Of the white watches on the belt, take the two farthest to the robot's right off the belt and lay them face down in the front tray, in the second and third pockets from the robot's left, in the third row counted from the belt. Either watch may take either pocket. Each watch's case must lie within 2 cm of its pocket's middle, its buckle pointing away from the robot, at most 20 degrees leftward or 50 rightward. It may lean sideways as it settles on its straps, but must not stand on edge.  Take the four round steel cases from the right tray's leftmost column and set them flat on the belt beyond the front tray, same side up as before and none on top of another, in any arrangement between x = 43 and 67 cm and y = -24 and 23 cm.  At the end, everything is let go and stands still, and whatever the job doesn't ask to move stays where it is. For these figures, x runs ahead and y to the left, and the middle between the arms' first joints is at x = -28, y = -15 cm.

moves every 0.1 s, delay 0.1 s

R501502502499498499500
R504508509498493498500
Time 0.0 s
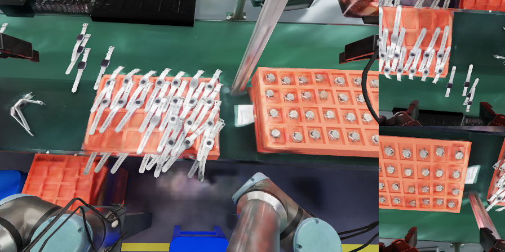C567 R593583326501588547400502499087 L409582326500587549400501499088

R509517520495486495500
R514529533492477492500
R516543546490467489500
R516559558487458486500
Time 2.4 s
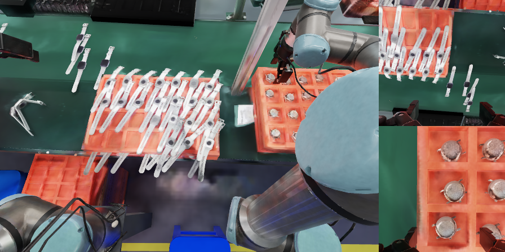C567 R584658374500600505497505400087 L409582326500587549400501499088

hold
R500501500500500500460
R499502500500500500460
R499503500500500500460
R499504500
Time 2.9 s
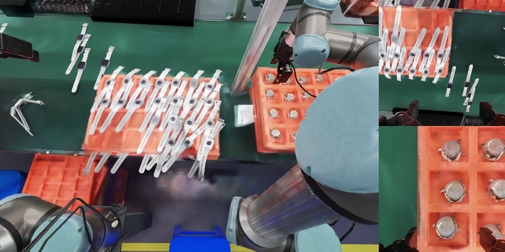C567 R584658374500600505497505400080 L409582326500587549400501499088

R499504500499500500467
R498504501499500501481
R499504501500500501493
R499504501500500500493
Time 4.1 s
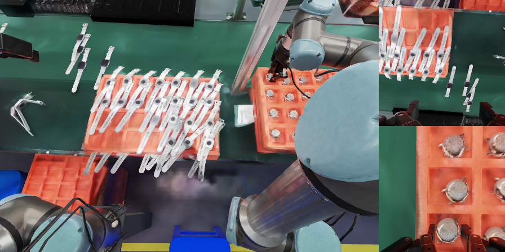C567 R584662375500600505497505400040 L409582326500587549400501499088

R499503499
R499503499
R500503499
R500502499
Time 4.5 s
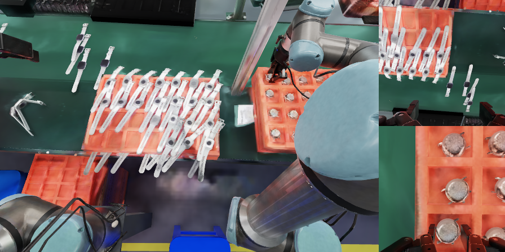C567 R584663375500600505497505400040 L409582326500587549400501499088

R500502499500500501470
R500501499500500501470
R500501500500500501470
hold
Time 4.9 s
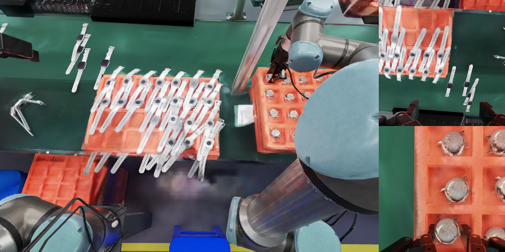C567 R584663374500600505497505400036 L409582326500587549400501499088

R500498500500500500478
R500496500500500500478
R500491500500500500478
R500487500
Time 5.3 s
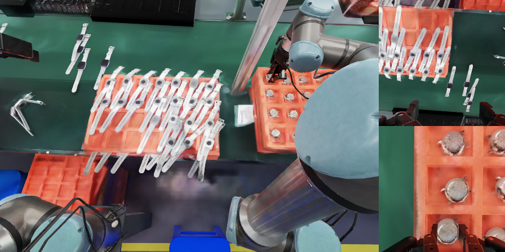C567 R584664374500600504497504400032 L409582326500587549400501499088

R501481500
R501477501
R501474501
R500477501
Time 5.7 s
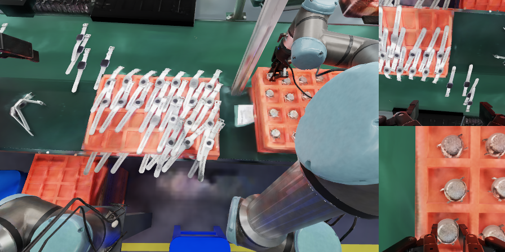C567 R584660374499600504497504400032 L409582326500587549400501499088

R500482501
R500488501
R500492501
R500495501
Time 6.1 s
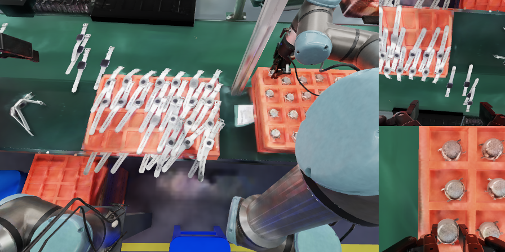C567 R584656374499600504497504400032 L409582326500587549400501499088

R500497500
hold
hold
hold
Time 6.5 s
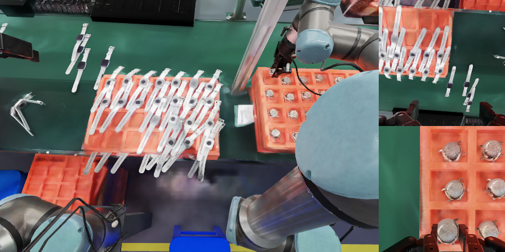C567 R584655374500600505497505400032 L409582326500587549400501499088

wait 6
R495496490
R484487464
R470477428
R456473392
R462479405
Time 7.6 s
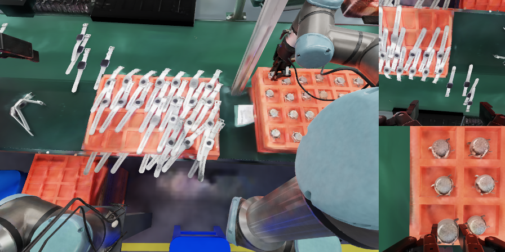C567 R581653367500600505497505400032 L409582326500587549400501499088

R458486391
R461495393
R466500406
R476502431
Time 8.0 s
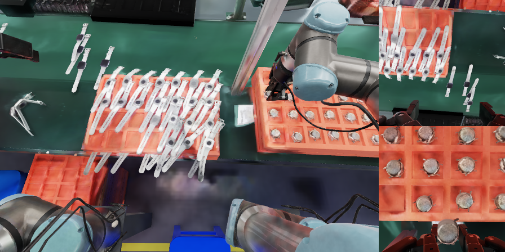C567 R571648341500600505497505400032 L409582326500587549400501499088

R485503457
R492502477
R496501489
R498500495
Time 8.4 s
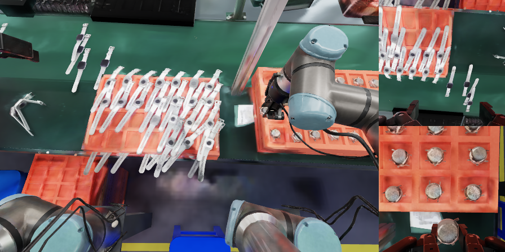C567 R566649328500600505497505400032 L409582326500587549400501499088

R499500497
hold
hold
hold
